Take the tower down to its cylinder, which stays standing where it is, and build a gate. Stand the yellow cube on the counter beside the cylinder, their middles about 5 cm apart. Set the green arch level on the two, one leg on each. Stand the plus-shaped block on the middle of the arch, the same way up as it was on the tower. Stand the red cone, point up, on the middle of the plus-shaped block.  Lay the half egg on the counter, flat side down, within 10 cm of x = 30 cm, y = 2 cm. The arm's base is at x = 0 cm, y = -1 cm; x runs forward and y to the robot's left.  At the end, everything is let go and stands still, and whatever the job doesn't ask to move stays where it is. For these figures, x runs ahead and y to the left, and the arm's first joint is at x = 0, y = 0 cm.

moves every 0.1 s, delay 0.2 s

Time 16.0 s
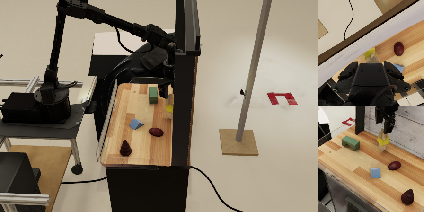C538 R507653460504600499556498583056

R497520494
R498514496
R498512497
R499508497500500501460
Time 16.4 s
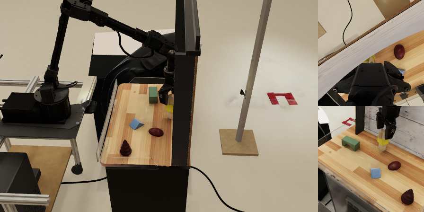C538 R507658459503600499555499583056

R499506497500500501460
R499504497500500500473
R499503497500500500483
R499504497500500501483
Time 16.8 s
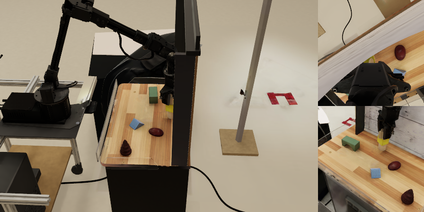C538 R507660459503600499555499583033

R499504497500500501483
R492489503
R486475509
R475482511500500499490
R468490512500500496490
R466499510
R469503509
